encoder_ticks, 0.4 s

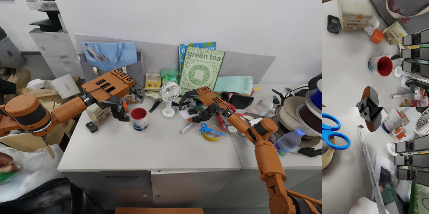R joints 126 -89 -71 -50 -82 -60 101, 609 -151 58, -32 50 -81, -94 -4 34, 66, tips -132 -48 136, -169 -123 131, -145 -151 130, -123 -177 113. L joints -156 -47 -9 114 19 -29 96, 533 146 171, -11 3 -99, 99 11 -10, 92, tips -133 47 138, -184 152 124, -160 181 123, -132 205 111. Torso joints 615. Base. Head 0 46. Camera 85 1 664, 69 0 -72, 1 -100 1
3484,1036,1238,1484,1117,1366,3198,66,-132,-48,136,-169,-123,131,-145,-151,130,-123,-177,113,275,1519,1947,3344,2264,1716,3135,92,-133,47,138,-184,152,124,-160,181,123,-132,205,111,615,0,0,2048,2048,2572

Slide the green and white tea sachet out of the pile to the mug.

3487,1037,1241,1497,1122,1362,3186,66,-132,-48,136,-169,-123,131,-144,-150,130,-123,-178,110,275,1519,1947,3344,2264,1716,3135,92,-133,47,138,-185,152,124,-160,181,123,-132,206,111,615,0,0,2048,2048,2571
